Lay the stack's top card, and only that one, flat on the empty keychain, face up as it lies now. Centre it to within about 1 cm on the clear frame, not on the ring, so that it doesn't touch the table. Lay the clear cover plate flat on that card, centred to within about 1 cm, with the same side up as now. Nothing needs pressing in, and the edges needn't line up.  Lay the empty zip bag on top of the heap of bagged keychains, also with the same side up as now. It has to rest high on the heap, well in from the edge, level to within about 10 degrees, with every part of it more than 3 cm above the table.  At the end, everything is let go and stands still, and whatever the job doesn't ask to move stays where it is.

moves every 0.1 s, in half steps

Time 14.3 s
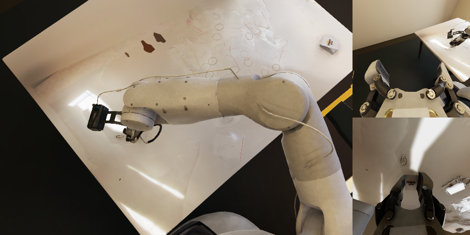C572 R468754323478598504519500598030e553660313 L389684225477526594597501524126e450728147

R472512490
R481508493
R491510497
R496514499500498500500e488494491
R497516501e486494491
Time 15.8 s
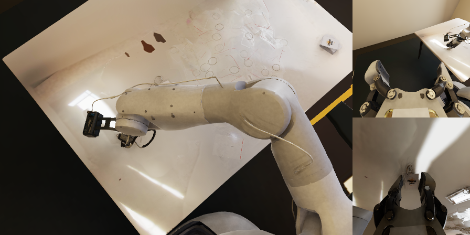C572 R465760322478598503516500599041e547660310 L389684225477526594597501524126e450728147

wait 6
R500484500
R500470500500504500500
R524458509499518502500
R551456517500532504500
R568468523500532504500
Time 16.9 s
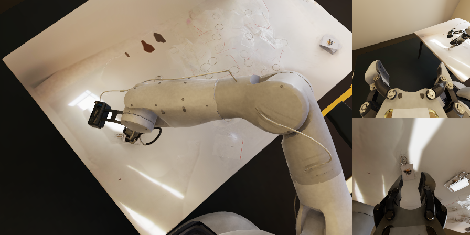C572 R471753324477597507531500595041e554655311 L389684225477526594597501524126e450728147

R572484520501526503500
R566494518500522500500
R566496518499522502505
R569498521501526503505
R568502519499524502500
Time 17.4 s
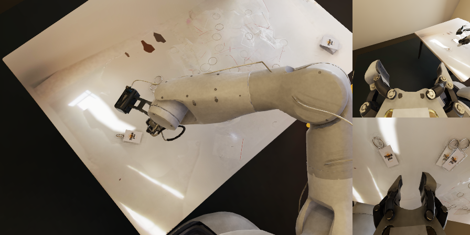C572 R488751330478597513551500586045e570651314 L389684225477526594597501524126e450728147

R567504516499522502500
R569506521501526503500
R566506518502524501500
R558508515500522500500
R551508512499520502500
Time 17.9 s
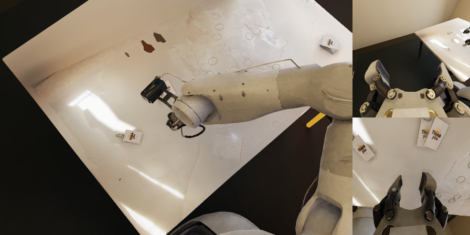C572 R503753335480596519568500574046e582651315 L389684225477526594597501524126e450728147

R545508512499516502500
R537506509499512502500
R529506509500510500500
R518504504500508500500
R514504503500508500500
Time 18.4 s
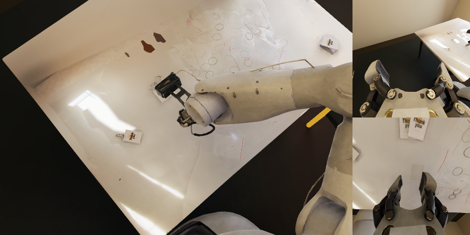C572 R511754337481596521574500567046e589652315 L389684225477526594597501524126e450728147

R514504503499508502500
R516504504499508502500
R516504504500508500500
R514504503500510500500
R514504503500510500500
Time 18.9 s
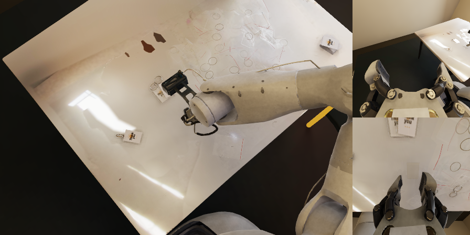C572 R514755338483596523579500561046e592653315 L389684225477526594597501524126e450728147

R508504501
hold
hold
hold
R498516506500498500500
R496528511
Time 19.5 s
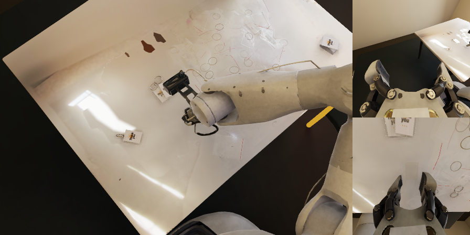C572 R515757339483596523580500560046e592654316 L389684225477526594597501524126e450728147

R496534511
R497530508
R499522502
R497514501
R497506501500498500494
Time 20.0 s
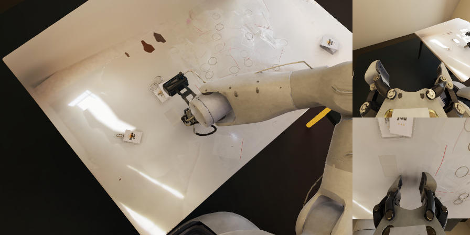C572 R514762340482596523580500560045e590657317 L389684225477526594597501524126e450728147

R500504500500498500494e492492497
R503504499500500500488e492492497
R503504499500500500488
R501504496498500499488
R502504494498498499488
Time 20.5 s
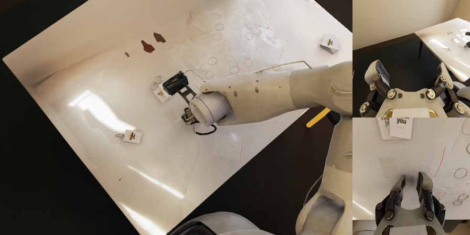C572 R514762341482595524580500560030e589656317 L389684225477526594597501524126e450728147

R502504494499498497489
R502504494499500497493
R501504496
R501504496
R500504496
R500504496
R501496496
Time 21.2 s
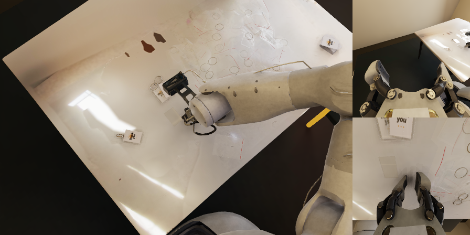C572 R514762341482596524580500560020e589656317 L389684225477526594597501524126e450728147

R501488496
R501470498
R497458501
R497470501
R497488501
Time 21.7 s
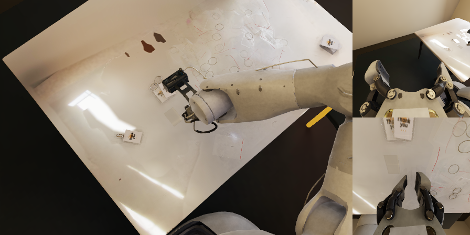C572 R514756340483596523580500560019e590653315 L389684225477526594597501524126e450728147

hold
hold
hold
R479490494500498500520
R464482489500498500520
R461482490502498501513
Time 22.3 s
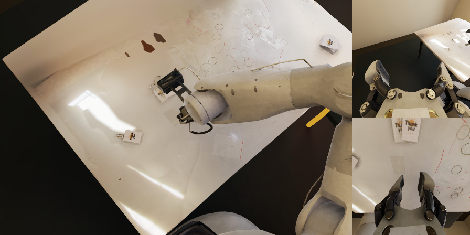C572 R510754339483596523579500561037e588652315 L389684225477526594597501524126e450728147

R469494493500498500511
R472504494500498500510
R477506494500498500506
R481506495
R482504498e474490495
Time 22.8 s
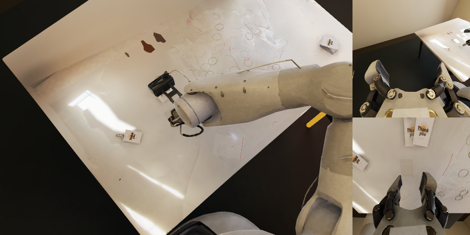C572 R504755337482596522579500562047e582652316 L389684225477526594597501524126e450728147

R484504498e474488495
R487502500
R485502499
R488504498
R494502500
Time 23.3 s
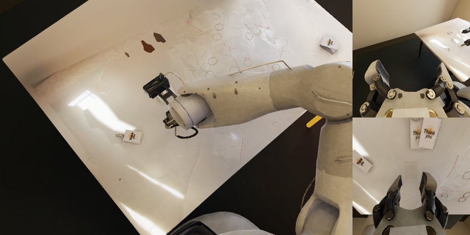C572 R501755336482596522579500562047e578652315 L389684225477526594597501524126e450728147

hold
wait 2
R493514506
R490526511
R493532508
R496530505
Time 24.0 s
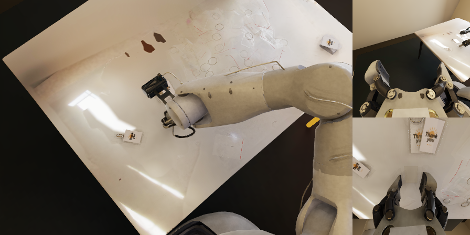C572 R500760338482596523579500562047e576654316 L389684225477526594597501524126e450728147

R497522501
R499514502
R499506502500498500494
R499504502500498500494
R502502501500500500488
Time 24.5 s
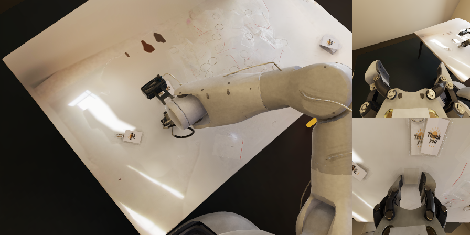C572 R499762338482596523578500562043e575655317 L389684225477526594597501524126e450728147

R503502499500500500488
R503502499500500500488
R503504497500500500488
R503504497498500499488
R503502497498500499490e495494496
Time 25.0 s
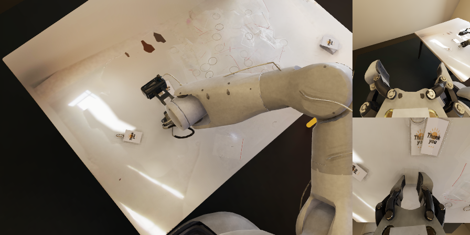C572 R499762338482596523579500562030e575655317 L389684225477526594597501524126e450728147

R503502497498500499494
R503502499501500498494
R503494499500500500494
R503486499500500500504
R503470499
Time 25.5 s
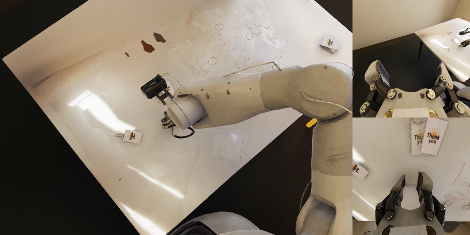C572 R499760338482596523578500562030e574654316 L389684225477526594597501524126e450728147

R503460499
R502472501
R499488502
hold
hold
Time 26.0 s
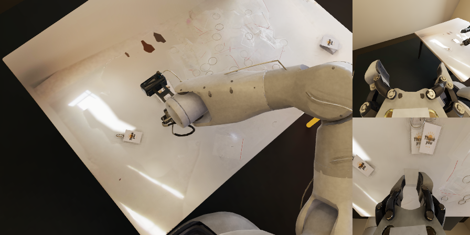C572 R499756338482596523579500562030e575651315 L389684225477526594597501524126e450728147

hold
R495496496498488499500
R486492491500478500500
R471486487502470501500
R461486477500464500500
R452486474501464498500
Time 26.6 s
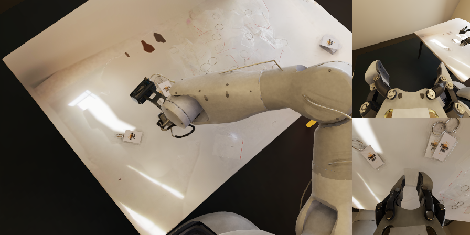C572 R493754334477596517562501579030e572649313 L389684225477526594597501524126e450728147

R446486472503464499500
R443490470502462501500
R449496471500466500500
R466500481500480500500
R471502485500482500500
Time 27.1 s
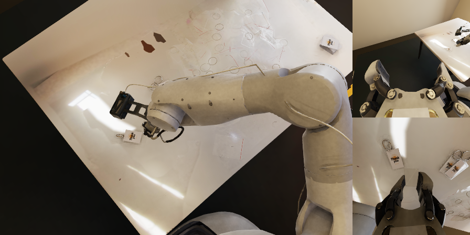C572 R482752328473596511539500592030e564648311 L389684225477526594597501524126e450728147

R473502486500482500500
R474502484500484500500
R480502486500486500500
R483502489500488500500
R489502494500494500500
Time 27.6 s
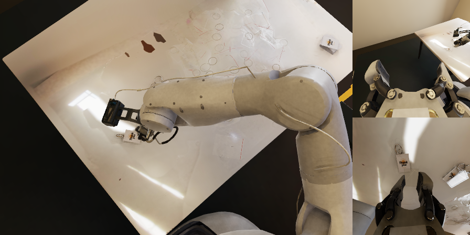C572 R477752325472596508528500596030e560649311 L389684225477526594597501524126e450728147

R489504494500492500500
R488504491500486500500
R486504491501486498500
R488504493501488498500
R491504495500492500500e499510504
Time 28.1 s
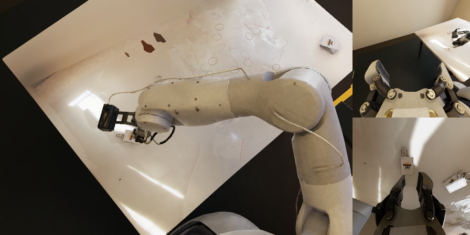C572 R474753323472596505518500598030e558650310 L389684225477526594597501524126e450728147

Re502508505
hold
hold
hold
R486506497
R475510493
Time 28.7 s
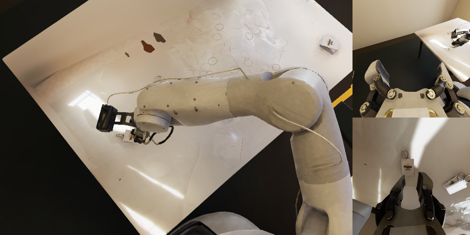C572 R472753323471596505518500598030e557652311 L389684225477526594597501524126e450728147

R472512490
R481508493
R491510497
R494514498
R497518497
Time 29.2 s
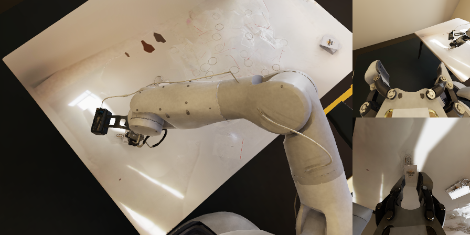C572 R469756322471596504518501598030e554654310 L389684225477526594597501524126e450728147

R498518499
R498516499
R498510499
R500508500
R499508502
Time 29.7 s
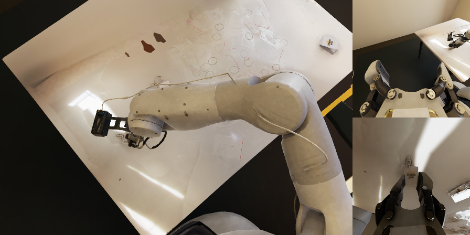C572 R469759321472596504518501598030e553656311 L389684225477526594597501524126e450728147

R499508502502500501514
R499504502502500501513
R501502498501500498509
hold
hold
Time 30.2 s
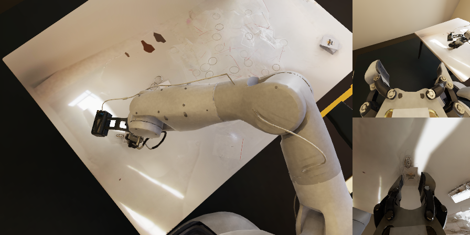C572 R469759322472596505518500598041e552656311 L389684225477526594597501524126e450728147

hold
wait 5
R502486501
R502470501
R526460499501498503508
R551460495501498503508
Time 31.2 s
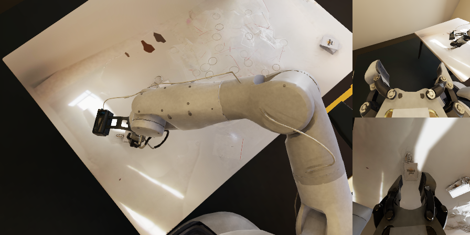C572 R470755321472596505518500598044e554653310 L389684225477526594597501524126e450728147

R546474496499500502505
R549484495499500502508
R562490493500500500507
R570490494500500500505
R569492493501500503507
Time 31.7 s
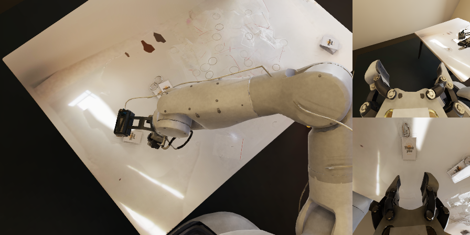C572 R487751320471596505518500598056e569646311 L389684225477526594597501524126e450728147

R573494493501500503507
R570496490500500500505
R569498491500500500508
R571498492499500502507e575500500
R569500491499502502505e575502498
